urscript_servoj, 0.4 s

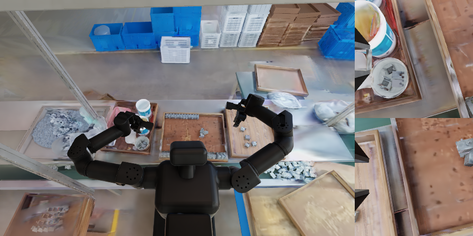R joints -121 -57 137 -89 -41 31 66, 463 -378 217, -11 16 -98, 96 -24 -15, 39. L joints -98 80 -104 -126 -4 28 -72, 407 318 230, 17 -2 -99, -93 32 -17, 30. Camera -198 20 1274, 56 3 -83, 1 -100 -2
servoj([-2.1186, -0.9995, 2.3971, -1.5602, -0.7232, 0.5348, 1.1461]) # right
rq_move(161) # right
servoj([-1.7069, 1.3978, -1.8068, -2.2032, -0.0633, 0.4878, -1.2604]) # left
rq_move(183) # left

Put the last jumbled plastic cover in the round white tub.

rq_move(164) # right
servoj([-1.7257, 1.5223, -1.8307, -2.2154, -0.1026, 0.4058, -1.2908]) # left
rq_move(210) # left
